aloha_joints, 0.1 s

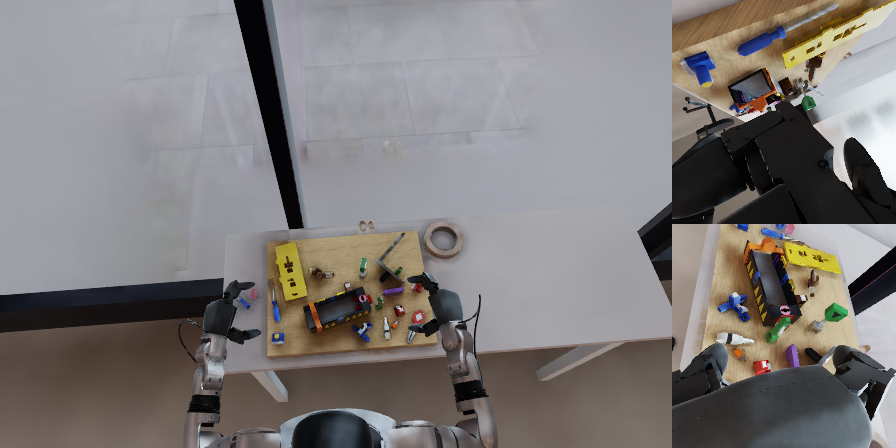R joints -4 -46 2 -5 1 4 4, 316 -185 148, 29 75 -59, 90 -2 43, 95, tips -17 20 126, -20 128 124, -47 34 57. L joints -3 45 0 -5 -1 2 -3, 317 183 151, 27 -88 -38, 90 10 41, 95, tips 36 23 118, 36 134 125, 51 33 44. Camera -41 -21 1173, 49 0 -87, -3 -100 -2
[-0.054, 0.793, 0.002, -0.082, -0.019, 0.041, -0.061, 1.00, 0.036, 0.023, 0.118, 0.036, 0.134, 0.125, 0.051, 0.033, 0.044, -0.061, -0.801, 0.035, -0.086, 0.013, 0.064, 0.076, 1.00, -0.017, 0.020, 0.126, -0.020, 0.128, 0.124, -0.047, 0.034, 0.057]

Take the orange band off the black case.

[-0.079, 0.802, -0.025, -0.060, 0.008, 0.006, -0.075, 0.58, 0.034, 0.028, 0.119, 0.035, 0.129, 0.126, 0.051, 0.033, 0.044, -0.061, -0.801, 0.035, -0.086, 0.013, 0.064, 0.076, 1.00, -0.017, 0.020, 0.126, -0.020, 0.128, 0.124, -0.047, 0.034, 0.057]
